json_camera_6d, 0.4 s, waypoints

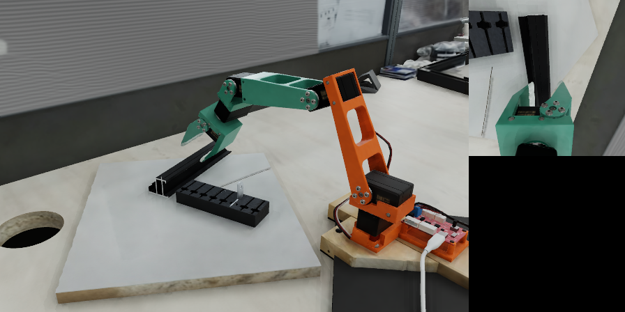R -48 -17 615, -37 57 73, -71 -69 18, 28. Camera 298, -1 -91 -42
{"arm": {"position": [-0.048, -0.017, 0.615], "rotation": [-0.603, 0.448, -0.660, -0.706, -0.686, 0.179], "gripper": 0.028}}

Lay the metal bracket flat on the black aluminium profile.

{"arm": {"position": [-0.028, -0.022, 0.573], "rotation": [-0.592, 0.415, -0.691, -0.765, -0.560, 0.319], "gripper": 0.019}}
